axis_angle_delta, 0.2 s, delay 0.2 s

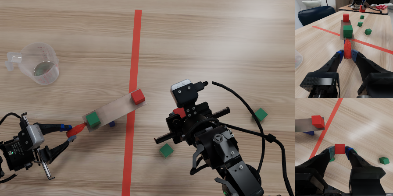R 293 -121 115, 52 28 -81, 47 -88 0, 24. L 242 127 67, 50 -82 -28, -86 -51 -3, 19. Camera 56 -65 908, 32 2 -95, 7 -100 0

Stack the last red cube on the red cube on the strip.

right position: 1.9 5.8 2.0; rotation: 0.25 -0.26 0.93 2.1; gripper: 0.0
left position: 0.0 0.0 0.0; rotation: -0.83 -0.42 0.38 0.1; gripper: 0.0
